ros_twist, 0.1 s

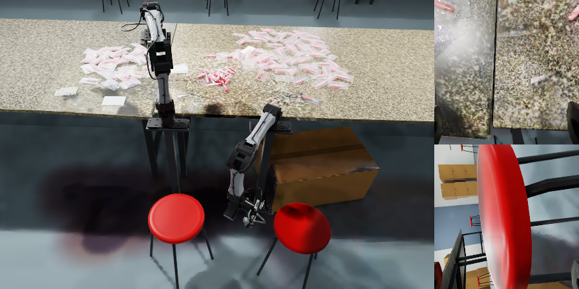R -334 -250 -285, -37 -88 -30, 9 28 -95, 98. L 265 320 306, 41 2 -91, 7 -100 1, 98. Camera -1225 3 1098, 71 0 -70, 2 -100 2

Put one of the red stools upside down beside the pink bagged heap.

right_twist: {linear: {x: 0.004, y: -0.090, z: -0.074}, angular: {x: -0.42, y: 0.05, z: -0.08}}
right_gripper: {position: 0.098}
left_twist: {linear: {x: -0.146, y: 0.151, z: -0.212}, angular: {x: -0.23, y: 0.95, z: 0.83}}
left_gripper: {position: 0.098}
